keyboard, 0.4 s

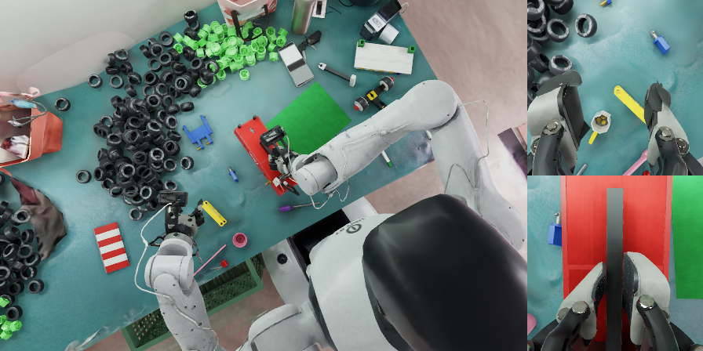R 28 1114 113, -48 83 30, 80 27 54, 13. L -218 1006 -38, 2 77 64, 100 0 -3, 49. Camera 1265, 0 100 4, 100 0 0

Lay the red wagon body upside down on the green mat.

R> a4 f38 s1 i7 q5 l5 x13
